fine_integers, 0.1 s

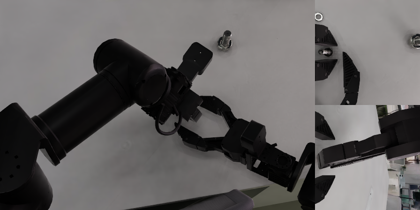R 474 -65 33, 67 68 -29, 71 -70 0, 72. L 484 -65 30, 16 -17 -97, -74 -67 0, 27. Camera 158 59 1033, 33 -6 -94, -17 -98 0
47374,-6488,3286,-20416,-8502,-15139,7178,48416,-6515,3036,27674,-12307,3272,2667

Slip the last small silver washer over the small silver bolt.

47435,-6536,3422,-20430,-8487,-15166,7237,48564,-6500,3573,27694,-12297,3272,3226
